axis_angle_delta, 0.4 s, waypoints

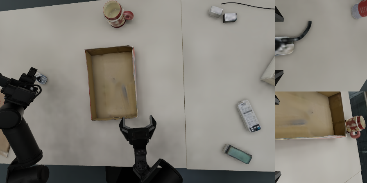R 326 -108 96, 76 14 -63, 4 -98 -17, 107. L 499 424 71, 34 51 -79, 84 -55 0, 84. Camera 447 -197 739, -3 13 -99, -2 -99 -13

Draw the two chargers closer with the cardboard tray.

right position: 1.3 0.2 -1.7; rotation: -0.46 0.87 -0.15 0.1; gripper: 7.7
left gripper: 8.5
